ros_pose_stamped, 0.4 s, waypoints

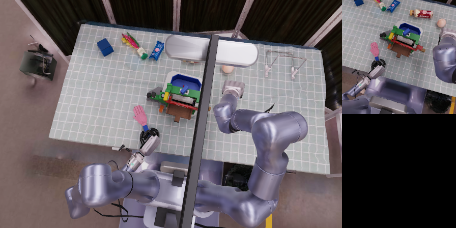R 383 -159 241, -21 33 -92, 96 -13 -27, 36, tips -30 93 115, -48 121 138, -41 79 80, -55 82 68, -71 77 58. L 258 168 17, 70 36 -62, 49 -87 6, 37, tips 10 99 124, 30 125 150, 33 77 94, 46 80 80, 63 78 73. Camera 20 15 1177, 28 4 -96, 14 -99 0
right_pose: {position: {x: 0.3826, y: -0.1594, z: 0.2413}, orientation: {x: -0.751, y: -0.629, z: -0.025, w: 0.198}}
right_gripper: {position: 0.0361}
right_thumb: {thumb_x: -0.0296, thumb_y: 0.0925, thumb_z: 0.1148}
right_index: {index_x: -0.0475, index_y: 0.1212, index_z: 0.1378}
right_middle: {middle_x: -0.0415, middle_y: 0.0786, middle_z: 0.0802}
right_ring: {ring_x: -0.0551, ring_y: 0.0821, ring_z: 0.0680}
right_little: {little_x: -0.0706, little_y: 0.0768, little_z: 0.0579}
left_pose: {position: {x: 0.2581, y: 0.1683, z: 0.0174}, orientation: {x: -0.865, y: -0.242, z: -0.430, w: 0.085}}
left_gripper: {position: 0.0372}
left_thumb: {thumb_x: 0.0105, thumb_y: 0.0986, thumb_z: 0.1243}
left_index: {index_x: 0.0301, index_y: 0.1255, index_z: 0.1498}
left_middle: {middle_x: 0.0326, middle_y: 0.0774, middle_z: 0.0942}
left_ring: {ring_x: 0.0456, ring_y: 0.0803, ring_z: 0.0800}
left_little: {little_x: 0.0626, little_y: 0.0778, little_z: 0.0728}

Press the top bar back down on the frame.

right_pose: {position: {x: 0.3817, y: -0.1479, z: 0.2457}, orientation: {x: -0.751, y: -0.629, z: -0.025, w: 0.199}}
right_gripper: {position: 0.0045}
right_thumb: {thumb_x: -0.0275, thumb_y: 0.0945, thumb_z: 0.1103}
right_index: {index_x: -0.0467, index_y: 0.1127, index_z: 0.1350}
right_middle: {middle_x: -0.0414, middle_y: 0.0786, middle_z: 0.0801}
left_pose: {position: {x: 0.2584, y: 0.1683, z: 0.0216}, orientation: {x: -0.865, y: -0.242, z: -0.430, w: 0.087}}
left_gripper: {position: 0.0440}
left_thumb: {thumb_x: 0.0103, thumb_y: 0.0990, thumb_z: 0.1236}
left_index: {index_x: 0.0301, index_y: 0.1252, index_z: 0.1497}
left_little: {little_x: 0.0625, little_y: 0.0778, little_z: 0.0727}
